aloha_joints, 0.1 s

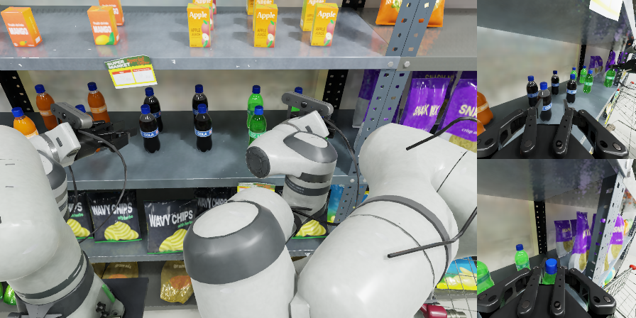R joints -50 -87 118 -164 24 177 92, 458 -271 179, 76 -62 -17, -63 -77 0, 26. L joints -60 -87 129 -164 48 186 77, 450 273 153, 73 -66 -19, -67 -74 1, 50. Camera -328 13 690, 76 -5 -64, -5 -100 2
[-1.040, -1.524, 2.254, -2.868, 0.839, 3.243, 1.348, 0.56, -0.869, -1.512, 2.064, -2.871, 0.422, 3.097, 1.607, 0.30]

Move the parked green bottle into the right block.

[-0.881, -1.545, 2.269, -2.885, 0.850, 3.143, 1.379, 0.56, -0.936, -1.516, 2.028, -2.846, 0.408, 3.155, 1.573, 0.00]
